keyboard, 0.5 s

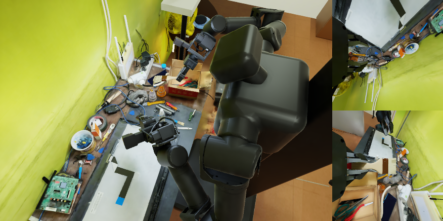R 69 782 677, -52 76 -38, 9 50 86, 22. L -115 784 411, -47 68 56, -23 -71 66, 48. Camera 1009, 0 85 52, 100 0 0

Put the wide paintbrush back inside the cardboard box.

R> d70 f22 w76 i19 q1 l6 x22
